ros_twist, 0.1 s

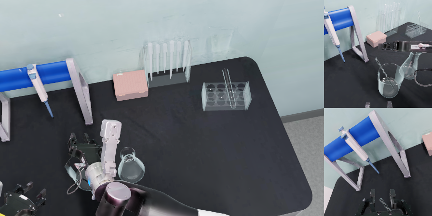R 518 139 201, 87 33 -38, 8 -83 -55, 29. L 394 265 187, 69 -48 -55, -57 -82 0, 35. Camera 88 -24 1103, 48 -7 -88, -15 -99 0

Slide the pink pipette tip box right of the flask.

right_twist: {linear: {x: 0.013, y: -0.012, z: 0.020}, angular: {x: 0.63, y: 0.27, z: -0.29}}
right_gripper: {position: 0.031}
left_twist: {linear: {x: 0.000, y: 0.000, z: 0.000}, angular: {x: 0.00, y: 0.00, z: 0.00}}
left_gripper: {position: 0.036}
